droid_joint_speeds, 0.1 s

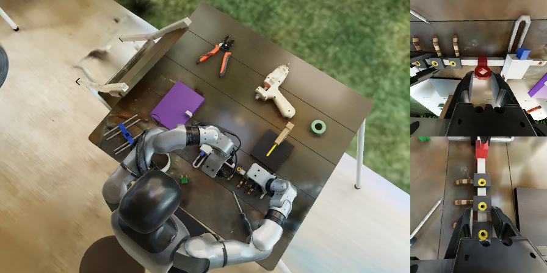R joints -71 -54 64 40 35 -11 73, 317 -131 17, -2 65 -76, 100 3 0, 30. L joints -119 19 -114 40 -14 -38 -63, 314 -15 61, 8 0 -100, -3 100 0, 30. Camera 51 -151 1237, 23 19 -96, 61 -79 -1

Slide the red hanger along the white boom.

[0.00, 0.00, 0.00, -0.02, 0.00, 0.01, -0.01, 1.00, -0.02, 0.09, -0.02, -0.11, 0.03, 0.02, 0.04, 1.00]
